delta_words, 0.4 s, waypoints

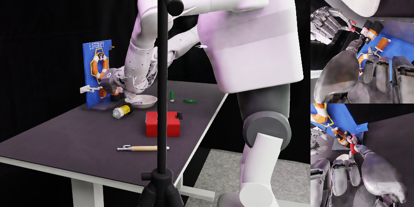R -111 312 1392, -95 28 -13, -21 -26 94, 12, tips -45 -86 191, -45 -107 193, -28 -78 95, -8 -81 90, 11 -88 80. L -174 290 1282, 4 57 82, -100 0 5, 30, tips -49 80 190, -48 118 191, -28 84 91, -7 86 85, 10 93 75. Camera 391, 0 28 96, 100 0 0

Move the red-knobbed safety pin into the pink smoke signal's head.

R left 1 up 1 near 1 tipnear 1 ccw 1 tipleft 2 close 12t500500500i500500500 L down 1 tipnear 1 open 3i500499500m500500500
